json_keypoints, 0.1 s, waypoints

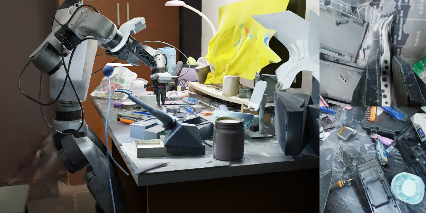R 165 -289 199, 75 30 -59, 35 -94 -2, 82. L 302 86 19, -1 -34 -94, -100 -5 3, 9. Camera -53 -1341 273, 23 96 -18, 97 -24 -1
{"right": {"points": [74.2, -324.2, 268.9, 146.8, -240.7, 200.0, 182.6, -336.4, 197.4]}, "left": {"points": [303.5, 126.4, 132.0, 287.7, 85.2, 19.5, 316.4, 86.7, 18.6]}}

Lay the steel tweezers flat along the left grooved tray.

{"right": {"points": [74.2, -324.2, 269.0, 146.8, -240.7, 200.0, 182.6, -336.4, 197.5]}, "left": {"points": [307.0, 127.4, 137.1, 297.8, 84.6, 25.0, 317.7, 85.7, 24.7]}}
